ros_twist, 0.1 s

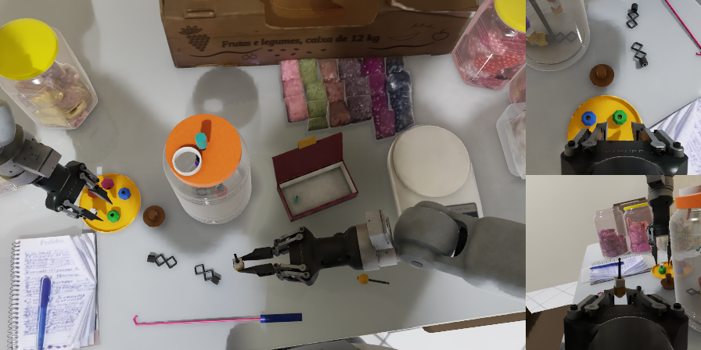R 246 59 113, 7 97 -23, 97 -12 -20, 17. L 402 298 36, -23 -34 -91, -84 55 0, 34. Camera 100 53 980, 32 -6 -95, -17 -99 0

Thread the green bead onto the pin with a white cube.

right_twist: {linear: {x: 0.000, y: 0.000, z: 0.000}, angular: {x: 0.00, y: 0.00, z: 0.00}}
right_gripper: {position: 0.002}
left_twist: {linear: {x: -0.006, y: -0.032, z: -0.064}, angular: {x: 0.00, y: 0.00, z: 0.00}}
left_gripper: {position: 0.033}
